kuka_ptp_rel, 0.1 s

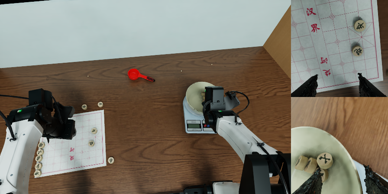R joints -3 84 43 -11 27 55, 344 -353 108, 50 -50 -71, -85 -45 -29, 45. L joints 8 83 67 -65 4 17, 278 277 153, 17 -3 -99, -16 -99 0, 38. Camera 23 -15 813, 50 -3 -87, -10 -99 -2

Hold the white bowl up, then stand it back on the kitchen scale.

R: PTP_REL {A1 -0.02, A2 0.09, A3 -0.01, A4 -0.20, A5 0.02, A6 0.00}
R: GRIP(44.8)
L: GRIP(37.0)
